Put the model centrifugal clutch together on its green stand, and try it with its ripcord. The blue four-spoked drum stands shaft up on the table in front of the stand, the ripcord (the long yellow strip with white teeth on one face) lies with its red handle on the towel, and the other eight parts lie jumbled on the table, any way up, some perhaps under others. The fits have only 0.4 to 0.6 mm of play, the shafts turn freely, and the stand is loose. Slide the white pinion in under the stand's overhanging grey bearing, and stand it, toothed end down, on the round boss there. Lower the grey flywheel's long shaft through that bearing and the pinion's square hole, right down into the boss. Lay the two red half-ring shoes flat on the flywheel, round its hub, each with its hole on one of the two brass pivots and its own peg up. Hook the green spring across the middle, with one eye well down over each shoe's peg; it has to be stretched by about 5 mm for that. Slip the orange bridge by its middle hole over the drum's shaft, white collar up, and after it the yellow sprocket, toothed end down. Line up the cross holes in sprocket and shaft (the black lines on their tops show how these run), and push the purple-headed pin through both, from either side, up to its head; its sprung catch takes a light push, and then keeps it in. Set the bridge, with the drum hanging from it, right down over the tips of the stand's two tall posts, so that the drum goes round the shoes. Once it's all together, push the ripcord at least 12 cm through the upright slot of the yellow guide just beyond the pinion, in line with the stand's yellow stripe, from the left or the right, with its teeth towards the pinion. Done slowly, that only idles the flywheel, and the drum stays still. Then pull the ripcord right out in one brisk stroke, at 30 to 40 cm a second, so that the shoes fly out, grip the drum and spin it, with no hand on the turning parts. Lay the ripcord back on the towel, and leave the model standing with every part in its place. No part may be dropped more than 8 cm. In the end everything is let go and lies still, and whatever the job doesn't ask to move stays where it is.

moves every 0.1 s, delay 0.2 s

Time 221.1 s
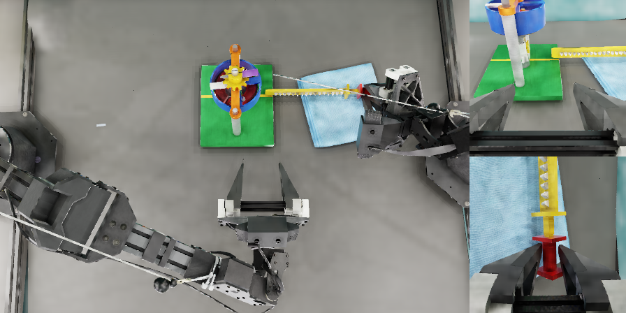C579 R557693321458563566500428569013 L506680282499516599600502500060

hold
R499499500
R498499500
R494499499498500500490
R492499499
R488498499498499501490
R486497500
R487498501
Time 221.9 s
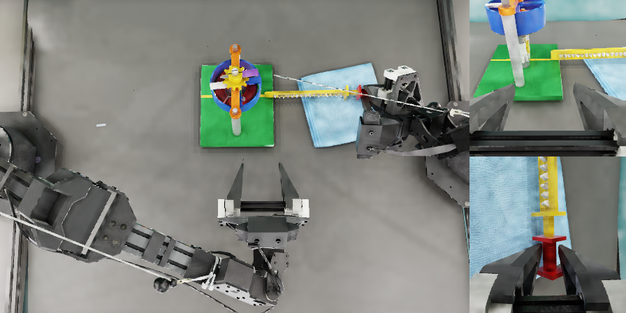C579 R556693320458564564498429570013 L506680282499516599600502500060

R489498501
R492499501
R494499501
R496500501
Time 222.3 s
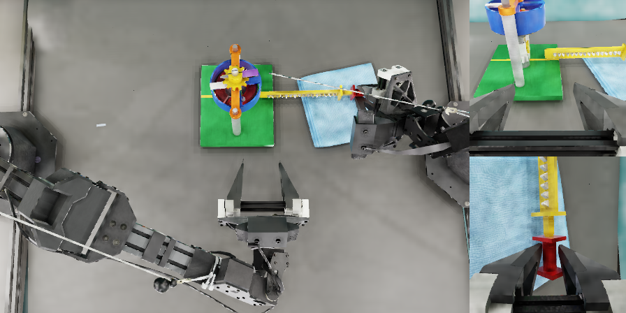C579 R553693320457564564499429570013 L506680282499516599600502500060

R497500502
R497500502
R497500502
R497499501
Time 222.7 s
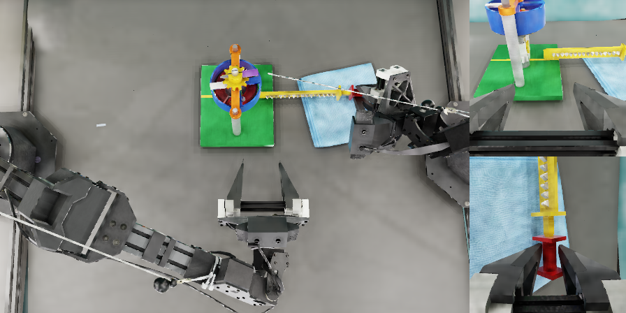C579 R552693320457564564498429570013 L506680282499516599600502500060

R498500500
hold
hold
hold
